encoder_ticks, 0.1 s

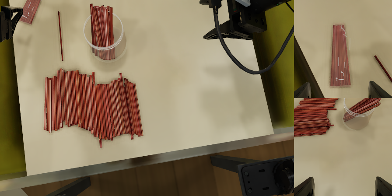R joints 9 99 93 -74 -39 -72, 327 -151 213, 4 64 -77, 100 -9 -2, 65. L joints 1 106 69 -13 22 23, 472 259 97, 61 -35 -71, -50 -87 1, 59. Camera 121 -3 729, 15 -2 -99, -16 -99 0
2149,3173,3109,1206,1608,1227,65,2064,3249,2828,1899,2295,2312,59

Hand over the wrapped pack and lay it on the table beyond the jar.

2149,3173,3109,1206,1608,1227,65,2064,3251,2826,1897,2295,2311,60
